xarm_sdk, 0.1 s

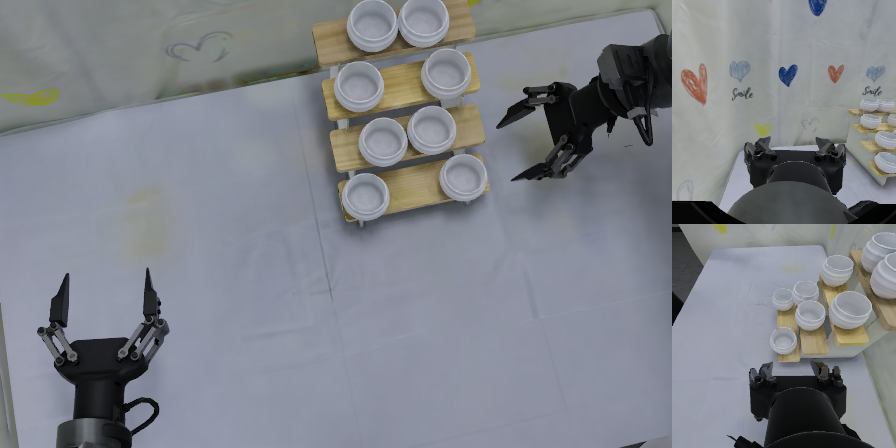R 488 -296 103, 1 57 -82, 100 -1 0, 73. L 411 205 229, 95 -16 -26, -16 -99 1, 88. Camera 159 7 1227, 25 -6 -97, -22 -97 0
right.set_servo_cartesian([488.2, -295.8, 103.4, -179.9, -34.9, 89.2])
right.set_gripper_position(696)
left.set_servo_cartesian([411.4, 205.1, 228.9, 177.2, -75.0, -6.4])
left.set_gripper_position(838)

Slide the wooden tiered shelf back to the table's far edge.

right.set_servo_cartesian([487.5, -306.6, 118.1, -179.9, -34.9, 89.3])
right.set_gripper_position(701)
left.set_servo_cartesian([411.4, 205.1, 228.9, 177.1, -75.0, -6.2])
left.set_gripper_position(843)
